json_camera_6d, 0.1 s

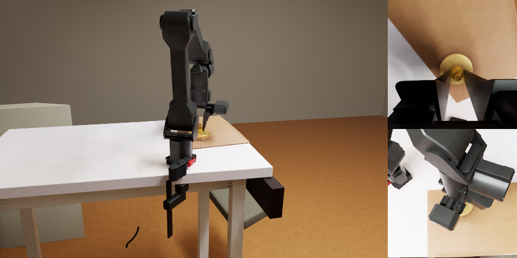R 17 -7 1254, 0 93 36, 97 9 -23, 21. Camera 447, 0 -94 -33
{"arm": {"position": [0.017, -0.007, 1.254], "rotation": [0.243, -0.354, 0.903, 0.970, 0.086, -0.227], "gripper": 0.021}}

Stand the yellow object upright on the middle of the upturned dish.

{"arm": {"position": [0.016, -0.007, 1.254], "rotation": [0.243, -0.354, 0.903, 0.970, 0.086, -0.227], "gripper": 0.044}}
